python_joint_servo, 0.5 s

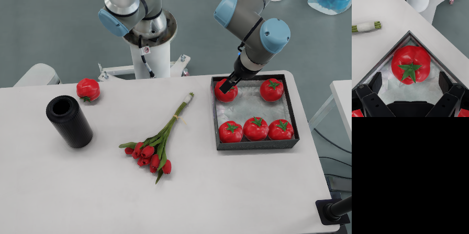R joints 169 -102 -108 -76 92 186, 207 422 102, -9 -25 -96, -95 32 0, 88. Camera 834 496 973, -44 -19 -88, -41 91 1
arm.servo_j([2.947, -1.773, -1.881, -1.331, 1.612, 3.246])
arm.gripper.move(0.088)

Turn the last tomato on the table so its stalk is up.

arm.servo_j([2.790, -1.744, -1.898, -1.356, 1.577, 3.164])
